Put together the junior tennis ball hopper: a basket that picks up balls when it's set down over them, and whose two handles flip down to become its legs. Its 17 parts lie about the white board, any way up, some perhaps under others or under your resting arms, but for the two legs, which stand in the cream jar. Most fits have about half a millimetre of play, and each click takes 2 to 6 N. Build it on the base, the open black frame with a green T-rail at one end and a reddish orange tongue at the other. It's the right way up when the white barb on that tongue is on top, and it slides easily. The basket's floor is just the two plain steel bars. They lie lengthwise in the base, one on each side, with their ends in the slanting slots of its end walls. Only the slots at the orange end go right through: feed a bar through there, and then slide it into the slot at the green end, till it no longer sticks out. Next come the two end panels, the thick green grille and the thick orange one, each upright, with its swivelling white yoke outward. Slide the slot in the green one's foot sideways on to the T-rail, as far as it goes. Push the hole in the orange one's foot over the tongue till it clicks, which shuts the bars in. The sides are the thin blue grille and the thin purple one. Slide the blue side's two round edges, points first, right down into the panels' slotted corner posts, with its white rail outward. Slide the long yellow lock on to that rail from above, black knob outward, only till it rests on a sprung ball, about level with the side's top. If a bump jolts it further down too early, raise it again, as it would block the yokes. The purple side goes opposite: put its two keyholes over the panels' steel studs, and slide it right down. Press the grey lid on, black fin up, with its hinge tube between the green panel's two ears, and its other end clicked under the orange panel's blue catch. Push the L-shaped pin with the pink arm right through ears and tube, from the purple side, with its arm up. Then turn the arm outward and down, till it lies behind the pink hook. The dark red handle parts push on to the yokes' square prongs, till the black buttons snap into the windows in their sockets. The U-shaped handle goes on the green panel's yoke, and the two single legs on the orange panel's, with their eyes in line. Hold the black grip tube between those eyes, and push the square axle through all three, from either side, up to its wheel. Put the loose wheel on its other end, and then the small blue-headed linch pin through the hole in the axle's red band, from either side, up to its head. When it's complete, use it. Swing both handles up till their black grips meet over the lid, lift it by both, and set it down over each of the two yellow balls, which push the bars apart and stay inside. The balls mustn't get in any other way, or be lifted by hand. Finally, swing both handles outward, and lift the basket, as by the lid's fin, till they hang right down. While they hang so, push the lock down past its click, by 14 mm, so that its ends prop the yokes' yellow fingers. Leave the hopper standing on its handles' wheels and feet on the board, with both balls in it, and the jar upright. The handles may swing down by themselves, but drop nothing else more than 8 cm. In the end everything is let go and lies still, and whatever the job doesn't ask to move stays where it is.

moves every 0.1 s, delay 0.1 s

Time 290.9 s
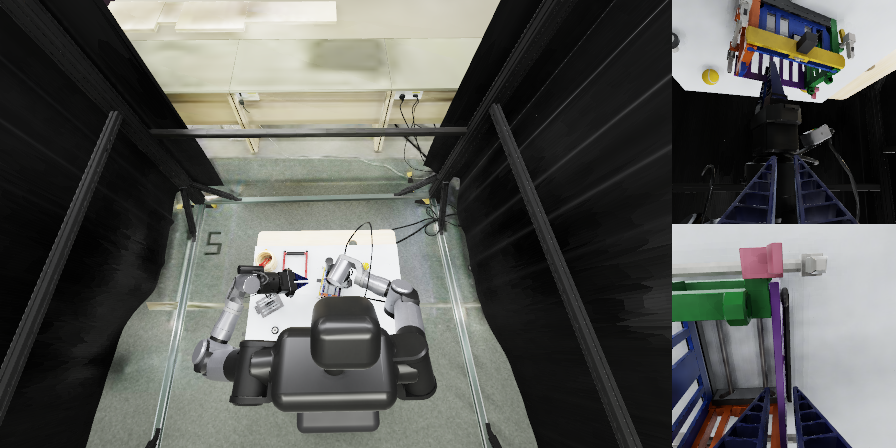C566 R508846318500600501598500482020e561755290 L472805317575565516475505597016e399758242

R502501499
R502501499
R502501499
R502501499
R502501500
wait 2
L496503499499499504500
L492505498498498507500
L483512495497497511506
L475518493495496515507
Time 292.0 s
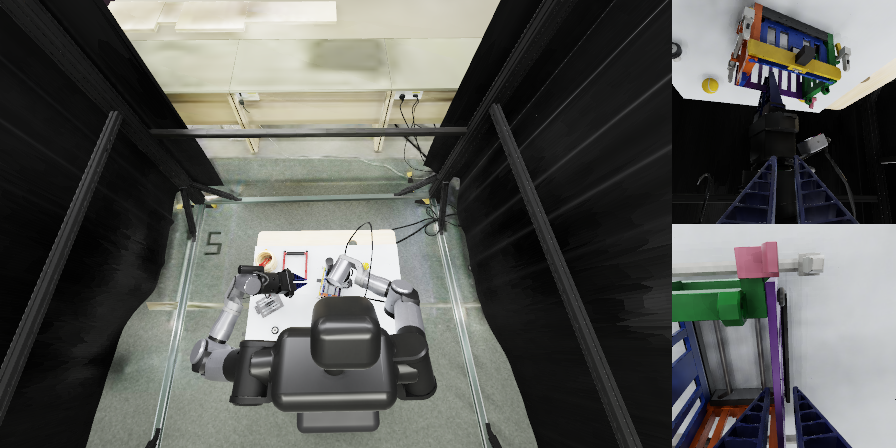C566 R509847318501600501598500481020e561755290 L470806316571569516473505596016e398757242

L472520491496497514508
L473519492497498511500
L474519491496497510500
L474520492497497510500
